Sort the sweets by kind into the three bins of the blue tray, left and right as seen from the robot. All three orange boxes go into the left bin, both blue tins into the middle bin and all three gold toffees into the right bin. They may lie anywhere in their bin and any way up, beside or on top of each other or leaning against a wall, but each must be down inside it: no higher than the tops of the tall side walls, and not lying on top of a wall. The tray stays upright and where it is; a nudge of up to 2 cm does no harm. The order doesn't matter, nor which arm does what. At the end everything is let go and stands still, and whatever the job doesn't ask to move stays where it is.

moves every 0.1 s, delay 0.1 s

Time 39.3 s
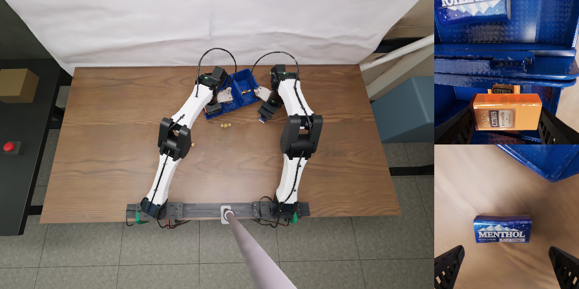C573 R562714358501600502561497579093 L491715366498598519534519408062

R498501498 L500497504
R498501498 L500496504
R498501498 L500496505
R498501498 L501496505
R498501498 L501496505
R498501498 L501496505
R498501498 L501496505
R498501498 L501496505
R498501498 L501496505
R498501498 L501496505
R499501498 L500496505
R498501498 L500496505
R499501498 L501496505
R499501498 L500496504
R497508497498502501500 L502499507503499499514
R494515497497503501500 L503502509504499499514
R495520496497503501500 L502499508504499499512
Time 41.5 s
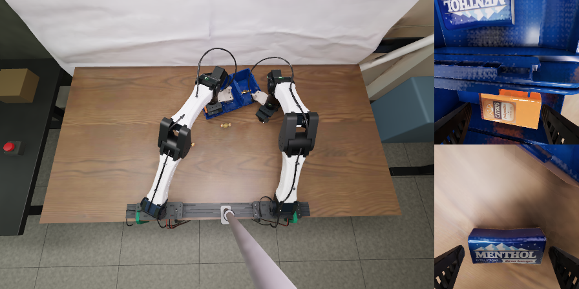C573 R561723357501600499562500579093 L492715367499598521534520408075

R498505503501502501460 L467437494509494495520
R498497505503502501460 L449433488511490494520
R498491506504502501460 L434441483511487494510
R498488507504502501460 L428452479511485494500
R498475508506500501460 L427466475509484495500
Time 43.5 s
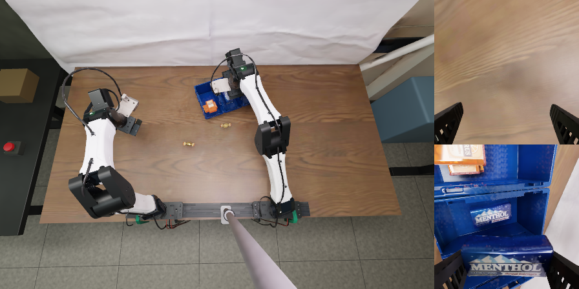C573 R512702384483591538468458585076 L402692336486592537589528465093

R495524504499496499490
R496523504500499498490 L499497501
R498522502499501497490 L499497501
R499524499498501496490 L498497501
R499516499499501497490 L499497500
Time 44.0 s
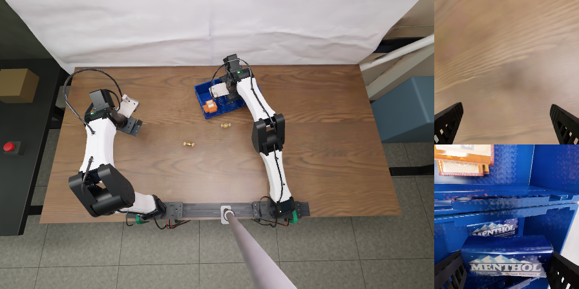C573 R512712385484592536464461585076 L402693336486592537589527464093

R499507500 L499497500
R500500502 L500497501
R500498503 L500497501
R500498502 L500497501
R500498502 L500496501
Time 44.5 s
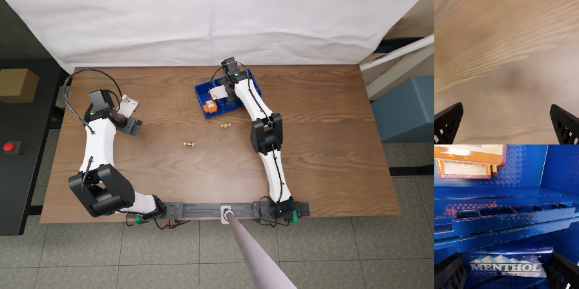C573 R512715384486593535463462585075 L402693336486592537589527465093

R500498502 L500497501
R500498502 L500497500
R500498502 L500497500
R500498502 L500497500
R500498502 L500497500
R499498502 L500497500
R500498502 L500497500
R500498501 L500496501
R500498501 L500497500
R500498501 L500497500
L500496500
L500496501
L500496500
L500496501
L500496501
L500496501
L500496501
L500496500
L500496501
R499498502501500501514 L500496501
R499497504502500501514 L500496501
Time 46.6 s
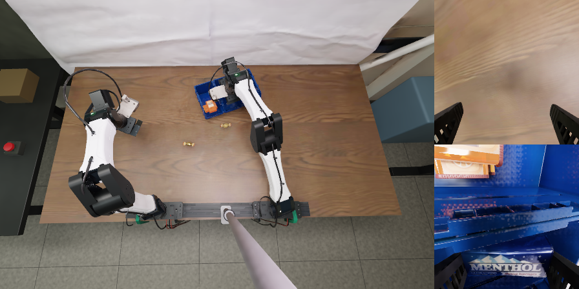C573 R511715385486592536464462585076 L402693336486592537590527465093

R499493503502500501512 L500496501
R499490502502500501500 L500496501
R499475503504500502500 L500496501
R499459503506500502500 L500496501
R495444496505502504500 L500497500
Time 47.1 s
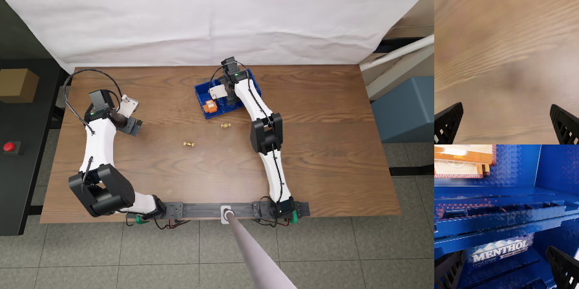C573 R511714385486592537464461585088 L402693336486592537590527465093

R490429490505504505500 L500497501
R474427472502507507461 L500497501
R459434455498510509461 L500497500
R449449440494514510482 L500497500
R448466432489517509500 L500497500
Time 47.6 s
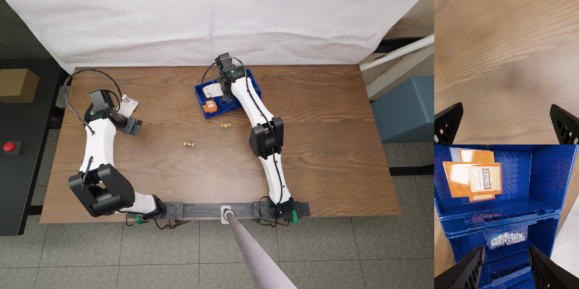C573 R504700374486593533471465589050 L402693336486592537590527465093

R450476432487521509500 L500497500
R451476436487524509500 L500497501
R452486436486525505500 L500497500
R452495436486525502500 L500498500
R449494440490523502500 L500498500
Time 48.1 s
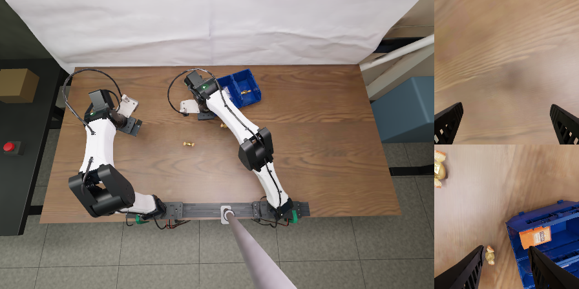C573 R480696342488598514495486599050 L402693336486592537590528465093

R450500440491520501500
R461516450488516500500
R470526460487512502500
R484530479490509501500
R496530492492507499500
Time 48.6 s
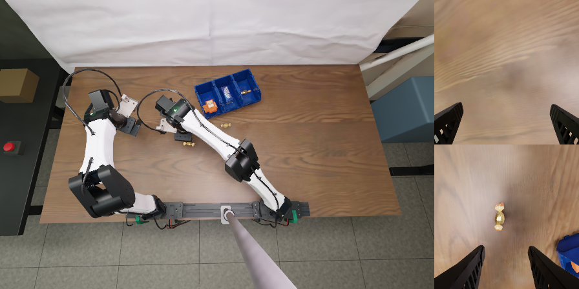C573 R463701322490599505510496599050 L402692336486592538590528465093

R500533496495504495500
R500537496496502494500
R501535496498501494500
R502530496499501494500
R502520495499500495500
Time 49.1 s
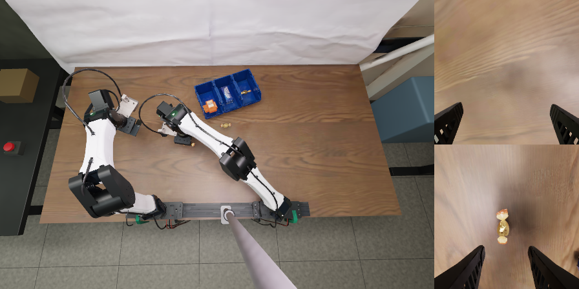C573 R463712322494600502515499599050 L402692336486592538590528466093

R502512496499500496500
R502508498
R502507498
R502507498
R501505498
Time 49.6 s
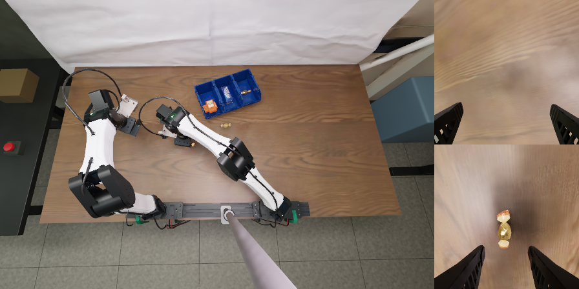C573 R463713321496600502515498599050 L402692336486592538590528466093

R501505498
R501505498
R501505498
R501504498
R501504498
R501504498
R501504498
R501504498
R501503499
R499501499
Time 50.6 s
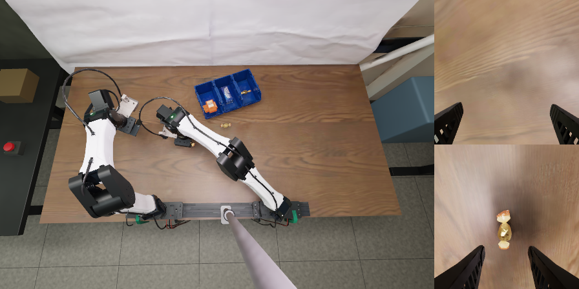C573 R464715321497600502515499599049 L402692336486592538590528466093

R499499500
R499498500
R499498501
R499498500
R499498500
R499498501
R499498501
R499498501
R499498501
R498499501501500502500
R497500501502502503500
R501516498500502500500
R504527496497501497500
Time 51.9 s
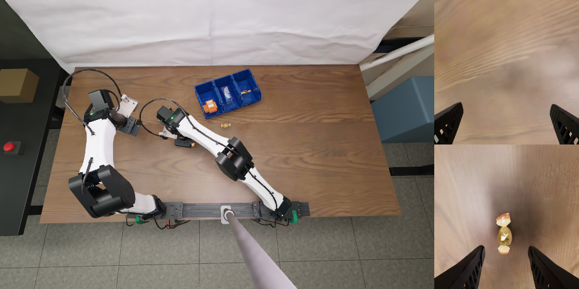C573 R463718321497600502516499599049 L402692336486592538590528466093

R503527496498500497500
R502529497498500497500
R503526497498500497500
R502520498
R501509500500500500460
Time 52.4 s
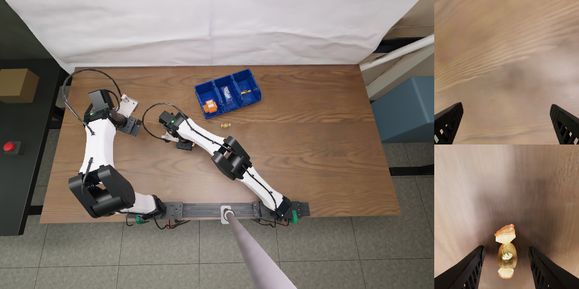C573 R464727320500600500516500599049 L402692336486592538590528466093

R500501501500500501460
R500498500500500501473
R500495502501500501483
R503483504501500503483
R506471505501499504483
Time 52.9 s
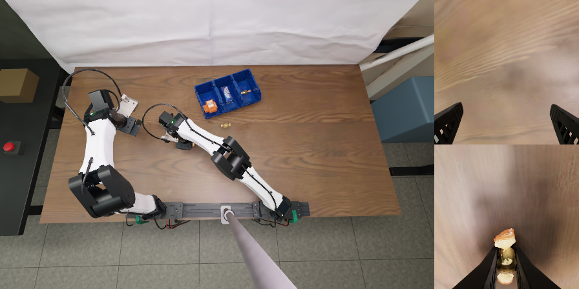C573 R463727320499600500516500599018 L402692336486592538590528466093

R517458515504498507490
R525446525507496510490
R540436543512494513490
R551435553515492514490
R561444555516488511490
R564453553516484508490
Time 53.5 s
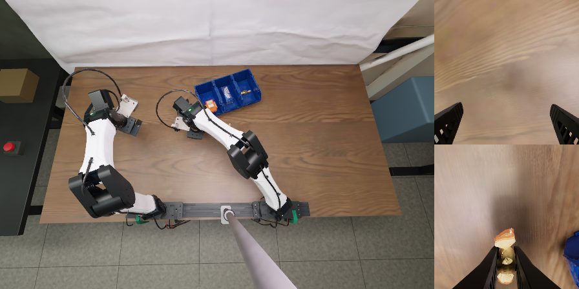C573 R477713334490599511515491598018 L402692336486592538590528466093

R563459550516481504490
R562461548516479501490
R560466550515477499490
R560471552513476497490
R559470556513476496490
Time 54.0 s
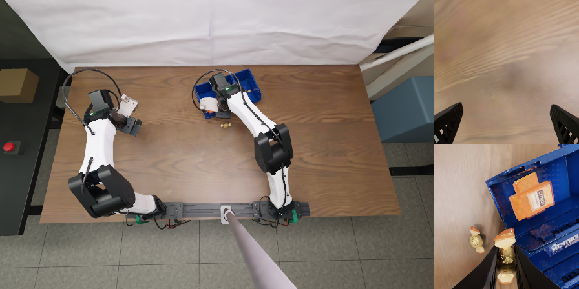C573 R506705356486596524500476597018 L402692336486592538590528466093

R558471559512477495490
R558489556507479493490
R557502554504481493490
R544519545503482496490
R531530536502483500490
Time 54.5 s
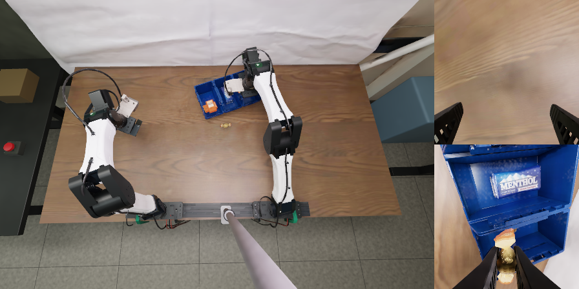C573 R534701382490595530478468592018 L402692336486592538590528466093

R513533518499486501490
R501533507497489502490
R494528502498493502490
R491524503499495501490
R492523500498497500490
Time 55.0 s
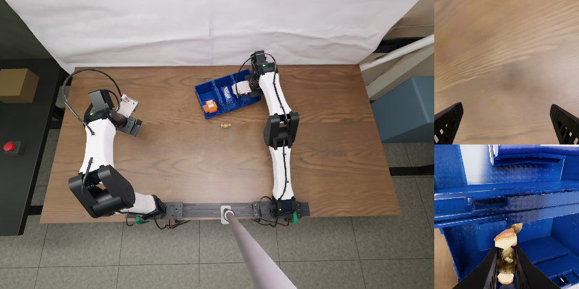C573 R539715386489596526470471591018 L402692336486592538590528466093

R493527497497498498490
R495520498
R498511497
R500506498
R501504499
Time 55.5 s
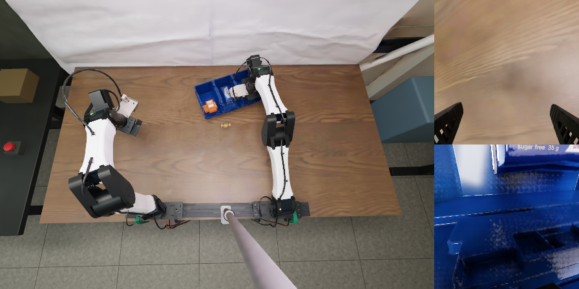C573 R537721386490597524468474591018 L402692336486592538590528466093

R501504499
R501504499
R500504499
R500504499
R500504499
R500504499
R500504499
R501504499
R501504498
R501503498
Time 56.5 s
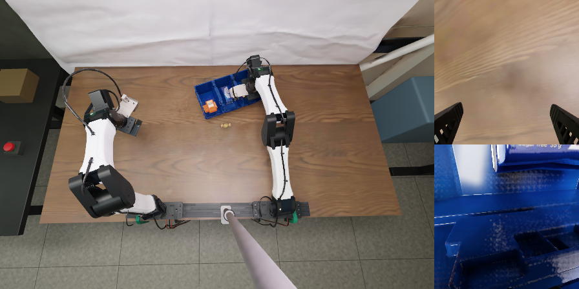C573 R537722386490597524468474591018 L402692336486592538590528466093

hold
hold
hold
hold
R500498501
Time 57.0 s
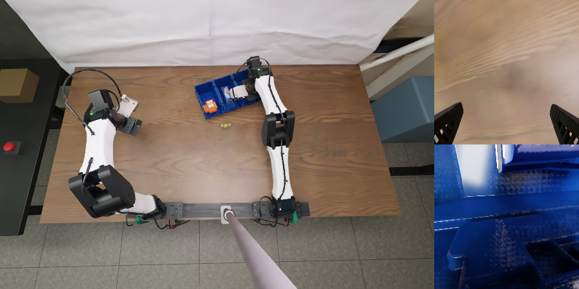C573 R537723385490597523468475591018 L402692336486592538590528466093

R500497501
R500497501
R500495502501499501514
R499493504502499501514
R499489505503499501512
R499485506504500501500
R499473504505500502500
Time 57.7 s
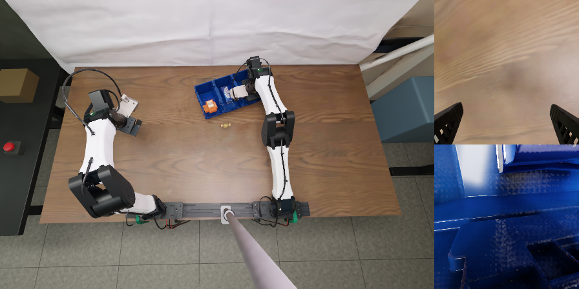C573 R537723385490597523468475591031 L402692336486592538590528466093

R499462502506501502500
R495444496508503504500
R491424493511505507500
R478413478511507509518
R466414462508509510518
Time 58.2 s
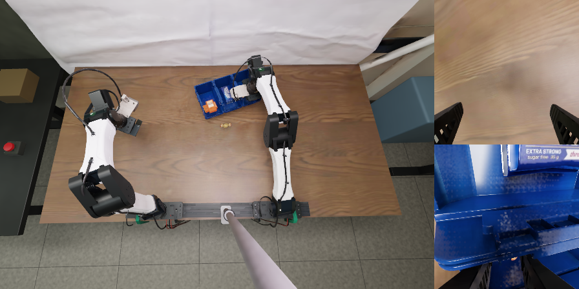C573 R537712381489596527471471591041 L402692336486592538590528466093

R454434443500509510508
R449455434494509510500
R450475430487509507500
R453486430483508504500
R461504446482506504500
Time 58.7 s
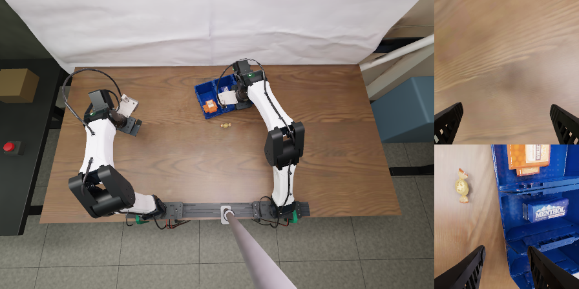C573 R519699358487597518477479595048 L402692336486592538590528466093

R469520459482505504500
R483522478488505504500
R493525490491505502500
R497528495494504499500
R497527498497503498500
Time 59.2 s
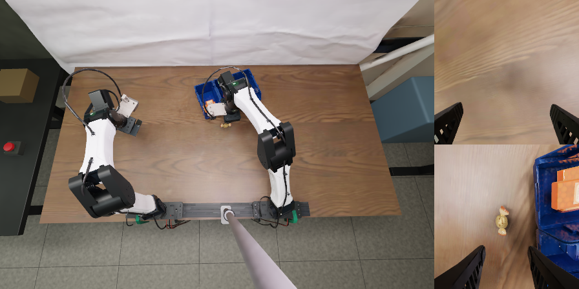C573 R510708346487599502481496598048 L402692336486592538590528466093

R498524497497503497500
R498522496497502496500
R498514497499501497500
R500508498
R501502499
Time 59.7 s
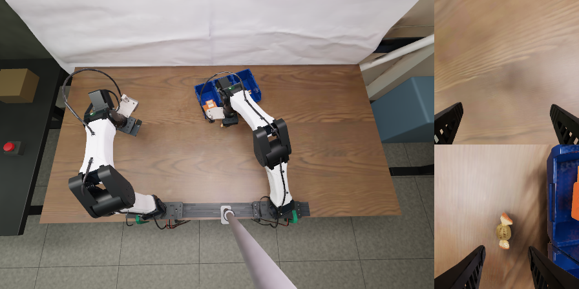C573 R510715345490600500481498598048 L402692336486592538590528466093

hold
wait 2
R500505498499504499500
R500511497498506499500
R500517497498505499500
R499520497498504499500
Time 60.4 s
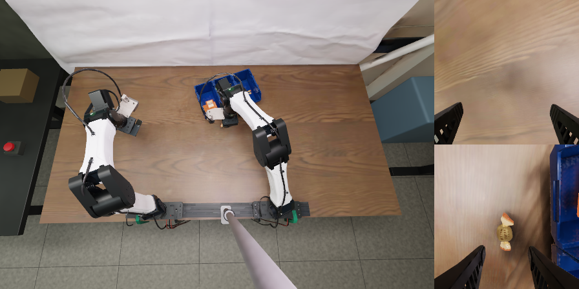C573 R510717345491600500485499599048 L402692336486592538590528466093

R500523497498502499500
R500523497497501499500
R500520498
R499517499
R498507501500501500460
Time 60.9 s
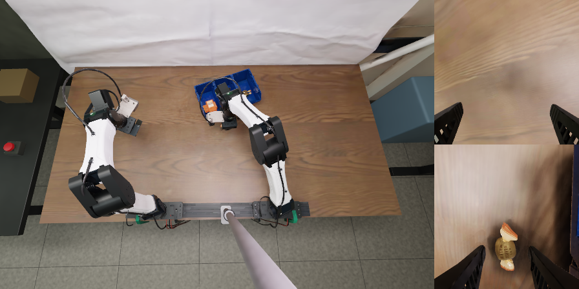C573 R510725344492600498486501599048 L402692336486592538590528466093

R498499502501501501460
R498494502502501501474
R497491503502500501481
R501479503504499502481
R505467504506499502481
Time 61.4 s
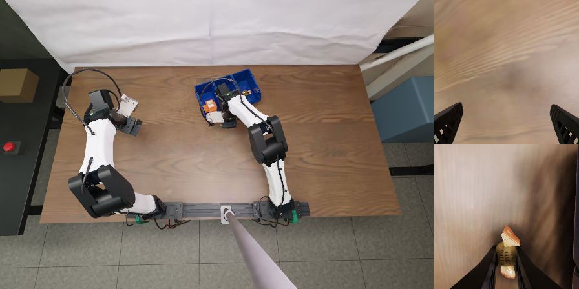C573 R510726345492600499487500599020 L402692336486592538590528466093

R513450514513497504490
R519434526520495506490
R532421547527492506490
R544418561530491504490
R553437565523488498490
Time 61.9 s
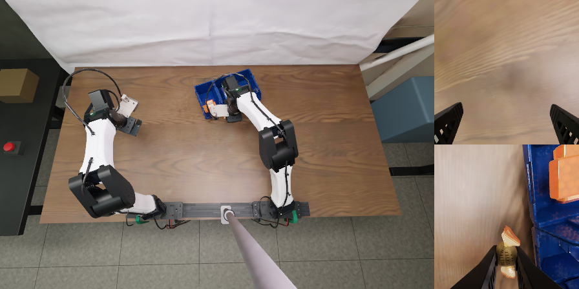C573 R518710355486597517484480597020 L402692336486592538590528466093

R554451567517486494490
R549467562510486492490
R545489555503487491490
R531516541499488495490
R518530533499489499490
